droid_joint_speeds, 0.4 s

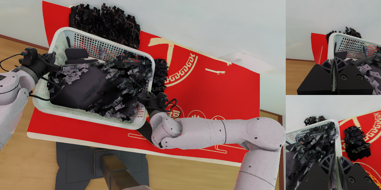R joints -1 -53 -34 -120 124 -38 -66, 447 -84 142, 75 0 -66, -22 -94 -26, 4. L joints 32 -27 -11 -75 -93 17 -8, 605 315 145, 74 -37 -57, -24 -93 29, 3. Camera 310 197 877, 16 -33 -93, -6 -94 33

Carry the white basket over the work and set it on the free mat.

[-0.07, -0.06, -0.07, 0.07, -0.11, -0.08, 0.01, 1.00, 0.06, -0.04, 0.02, 0.06, 0.02, -0.12, -0.03, 1.00]
